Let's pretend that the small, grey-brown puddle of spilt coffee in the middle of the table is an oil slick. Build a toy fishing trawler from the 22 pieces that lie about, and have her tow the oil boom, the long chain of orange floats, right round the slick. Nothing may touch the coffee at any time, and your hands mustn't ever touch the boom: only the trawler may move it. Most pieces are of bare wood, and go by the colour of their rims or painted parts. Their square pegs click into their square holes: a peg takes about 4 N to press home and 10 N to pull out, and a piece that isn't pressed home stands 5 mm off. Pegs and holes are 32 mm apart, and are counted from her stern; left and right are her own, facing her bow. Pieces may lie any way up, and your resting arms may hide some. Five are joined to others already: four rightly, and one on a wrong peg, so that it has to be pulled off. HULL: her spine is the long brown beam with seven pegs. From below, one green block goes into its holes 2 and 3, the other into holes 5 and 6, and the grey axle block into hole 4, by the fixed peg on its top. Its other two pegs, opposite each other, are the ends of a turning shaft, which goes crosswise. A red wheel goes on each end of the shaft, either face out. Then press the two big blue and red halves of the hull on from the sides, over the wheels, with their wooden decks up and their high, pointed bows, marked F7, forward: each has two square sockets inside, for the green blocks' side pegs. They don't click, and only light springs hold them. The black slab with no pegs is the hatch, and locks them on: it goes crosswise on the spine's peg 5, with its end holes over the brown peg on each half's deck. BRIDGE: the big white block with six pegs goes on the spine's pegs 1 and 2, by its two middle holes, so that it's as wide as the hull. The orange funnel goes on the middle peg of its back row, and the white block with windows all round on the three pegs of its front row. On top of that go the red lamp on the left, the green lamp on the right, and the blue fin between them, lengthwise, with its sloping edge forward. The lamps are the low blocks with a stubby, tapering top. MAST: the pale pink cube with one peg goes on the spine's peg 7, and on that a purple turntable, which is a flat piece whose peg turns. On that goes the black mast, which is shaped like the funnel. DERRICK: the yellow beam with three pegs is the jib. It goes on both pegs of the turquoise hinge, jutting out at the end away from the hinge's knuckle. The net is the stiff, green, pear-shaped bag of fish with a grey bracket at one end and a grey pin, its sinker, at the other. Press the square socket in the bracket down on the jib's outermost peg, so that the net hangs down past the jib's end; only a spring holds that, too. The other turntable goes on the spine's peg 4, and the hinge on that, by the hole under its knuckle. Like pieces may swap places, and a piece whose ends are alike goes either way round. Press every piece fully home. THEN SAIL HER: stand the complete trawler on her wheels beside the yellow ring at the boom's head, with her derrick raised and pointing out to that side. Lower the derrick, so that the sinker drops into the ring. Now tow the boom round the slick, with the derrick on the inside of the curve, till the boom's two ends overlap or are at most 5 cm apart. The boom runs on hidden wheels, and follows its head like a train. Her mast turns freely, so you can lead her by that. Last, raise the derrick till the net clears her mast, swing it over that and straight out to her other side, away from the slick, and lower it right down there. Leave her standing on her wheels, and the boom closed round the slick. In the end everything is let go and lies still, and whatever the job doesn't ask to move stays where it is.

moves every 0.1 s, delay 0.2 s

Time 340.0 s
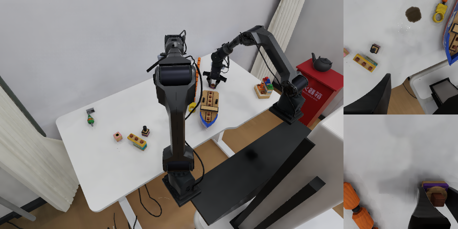C549 R560730508501600500589499455031 L500656426500600509599498515115

R500500500500500500470
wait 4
R500491500
R500483499
R497469489500498500490
R494458478500496500490
R493461466499494499490
R492469458498492498490
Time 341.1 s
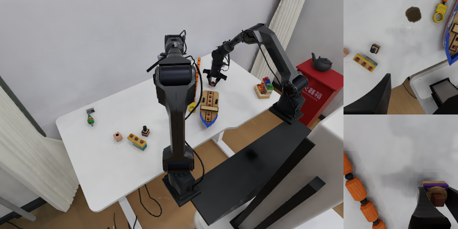C549 R559724508499600502589502455031 L500656426500600509599498515115

R493476455498492498490
R496485467499494498490
R498485467499494498490
R499483465500493499490
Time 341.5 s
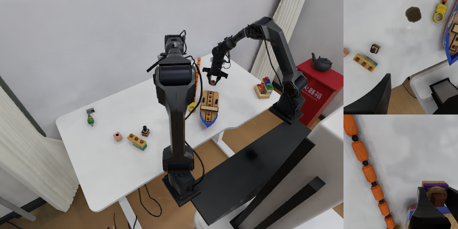C549 R557714497499600501592502462031 L500656426500600509599498515115

R500480460500492499490
R499485470500494499490
R500486470501494499490
R502485466501493499490
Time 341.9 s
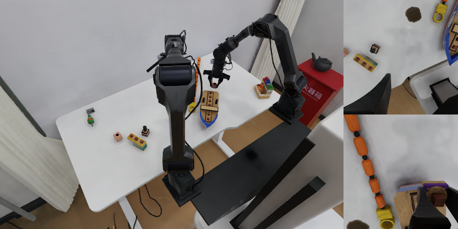C549 R557710487500600500594500467031 L500656426500600509599498515115

R504483460501492500490
R502487470501493500490
R498491469501493500490
R494493465501493500490
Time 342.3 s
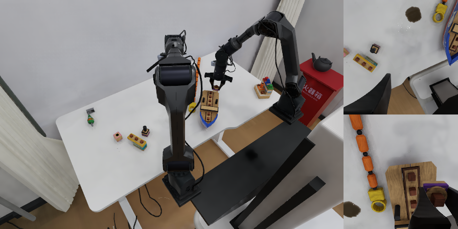C549 R558704475500600500597500474031 L500656426500600509599498515115

R492494459501493499490
R494495470500495499490
R490503479
R487508485
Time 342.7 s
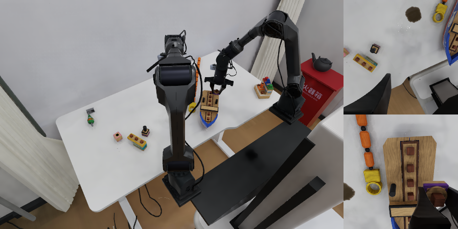C549 R556702464500600501598500481030 L500656426500600509599498515115

R485511486
R484511487
R486509490
R489506493
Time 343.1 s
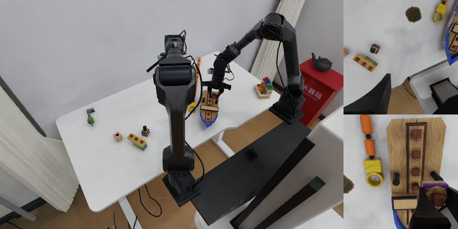C549 R553704460501600500598499481030 L500656426500600509599498515115

R493507495
R496508497
R497509498
R498509498
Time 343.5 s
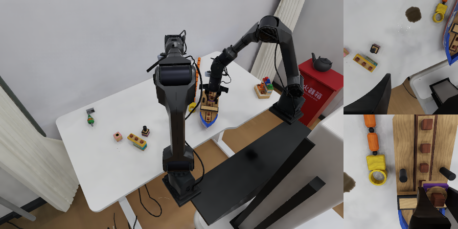C549 R549707457501600500598499481030 L500656426500600509599498515115

R497509498
R497507498
R498504498
R498501498
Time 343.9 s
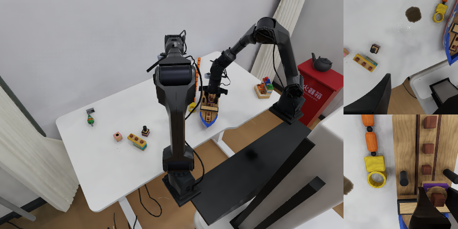C549 R549710457501600500598499481030 L500656426500600509599498515115

R498500498
R498500498
R498500498
hold
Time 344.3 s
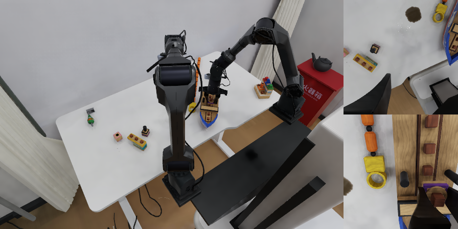C549 R549711457501600500598499481030 L500656426500600509599498515115

hold
hold
hold
hold
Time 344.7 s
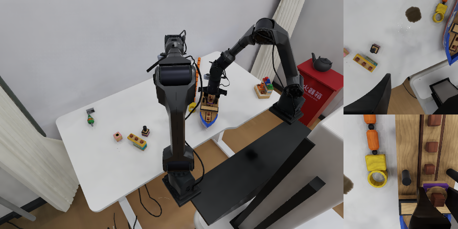C549 R549711457501600501598500482030 L500656426500600509599498515115

R500503498500499500490
R500505497501498500490
R500506496
R501504497
R502502498
R503502499
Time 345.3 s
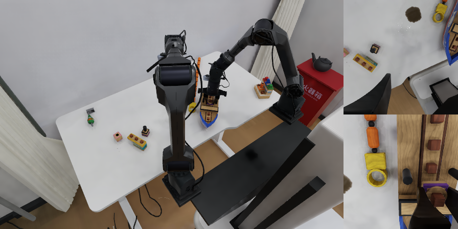C549 R548712456501600502599500484030 L500656426500600509599498515115

R503502499
R503502499
R503501499
R502501499
hold
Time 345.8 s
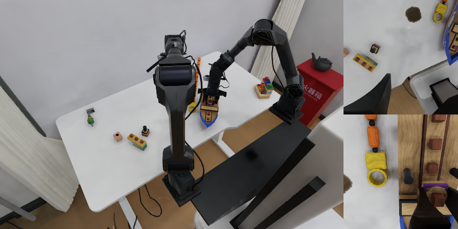C549 R548712456500600502599500484030 L500656426500600509599498515115

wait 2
R499500500
R498500500
hold
R498500500
R498500500
R498501501
R498501501
R497501501
R497503502
R498504502
R499504502
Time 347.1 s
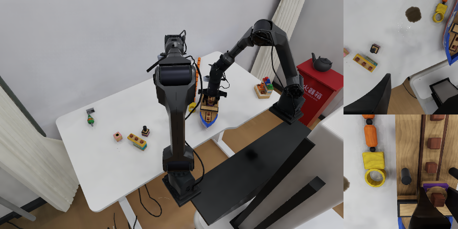C549 R549713456501600502599499484030 L500656426500600509599498515115

R500503502
hold
hold
hold
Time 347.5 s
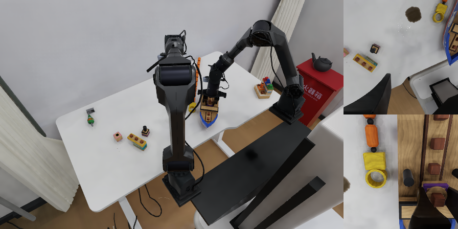C549 R548714456501600502599500484030 L500656426500600509599498515115

R499503501
R499506501499500500490
R501507500499500499490
R503508499498500498490
R504507498
R504506499
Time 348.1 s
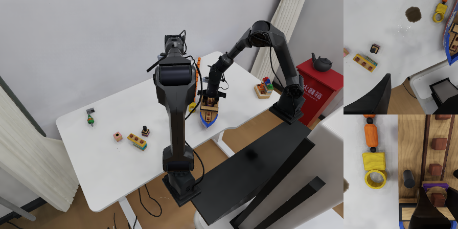C549 R548715456501600502599499485030 L500656426500600509599498515115

R504505499
R504505499
R504505499
R504505499
R504505499
R504505499
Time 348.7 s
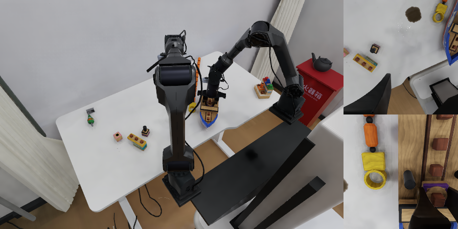C549 R548716456501600501599499485030 L500656426500600509599498515115

R503503499
R503503499
R503503499
R503503499
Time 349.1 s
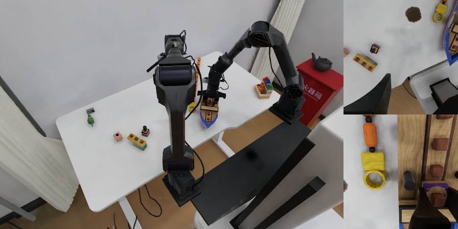C549 R548716456501600501599499485030 L500656426500600509599498515115

R503503499
R503503499
R503503499
R503503499
R503503499
R503503499
R500500500500500500490
R498498501
R498498501500500500522
R498499501500500501522
R498499501501500501518
R495495502
R496494502
R496494501
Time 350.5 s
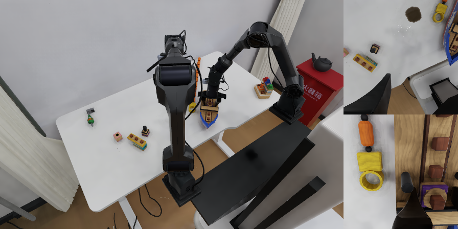C549 R549717455503600500599497486051 L500656426500600509599498515115

R496494501
R496495501
R497496501
R498497501
R499498501
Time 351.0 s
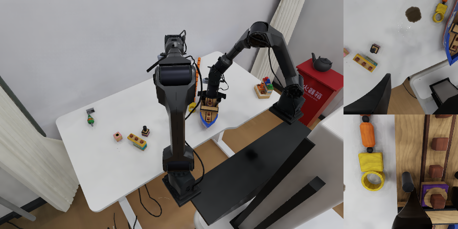C549 R548716456502600501599498484051 L500656426500600509599498515115

hold
hold
hold
hold
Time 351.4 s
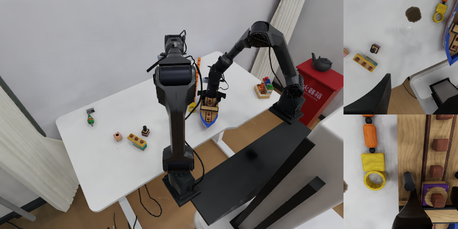C549 R548716456501600501599499485051 L500656426500600509599498515115

R500493500 L494506501499497500460
R500485499 L489511502497495500460
R503474501 L479521503494491499460
R507467502499499499500 L472530503491488497477
R510469502499498498500 L473528504492488497490
